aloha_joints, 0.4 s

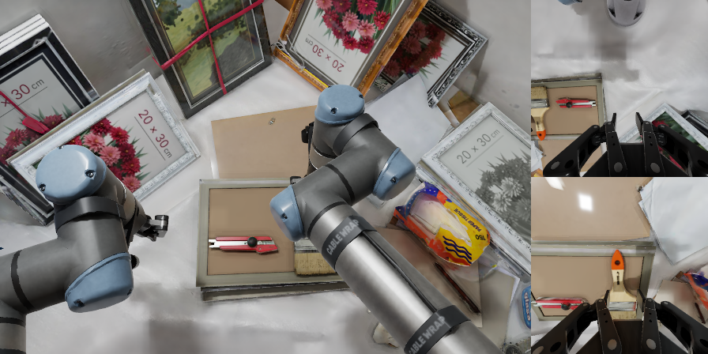R joints -49 -114 -89 -78 97 30, 509 -6 117, -22 -3 -98, 17 -99 0, 55. L joints -64 -70 -121 -78 90 199, 367 336 213, 0 0 -100, -12 99 0, 42. Camera 210 77 972, 38 5 -93, 13 -99 0
[-1.117, -1.229, -2.117, -1.359, 1.567, 3.468, 0.47, -0.864, -1.988, -1.555, -1.359, 1.685, 0.518, 0.63]

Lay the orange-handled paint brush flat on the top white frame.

[-1.117, -1.229, -2.117, -1.359, 1.567, 3.467, 0.47, -0.953, -1.810, -1.573, -1.522, 1.667, 0.431, 0.63]
